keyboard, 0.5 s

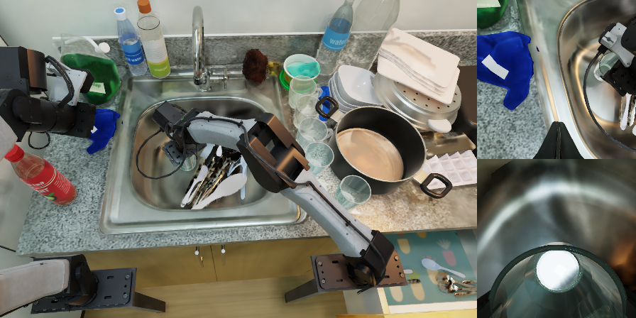R -144 810 475, -20 94 27, 77 -2 63, 70. L -310 536 392, 11 82 55, 98 -1 -18, 0. Camera 733, 3 87 49, 100 -4 0

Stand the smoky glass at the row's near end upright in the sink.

R> f1 x16
